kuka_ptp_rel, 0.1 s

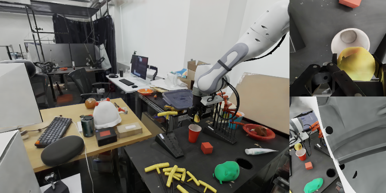R joints -23 48 9 -100 -13 148 7, 633 -154 157, 0 1 -100, 26 97 1, 57. Camera 251 600 611, 71 -61 -36, -65 -76 1

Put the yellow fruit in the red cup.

PTP_REL {A1 0.01, A2 -0.06, A3 0.00, A4 -0.12, A5 -0.01, A6 0.06, A7 0.02}
GRIP(16.4)
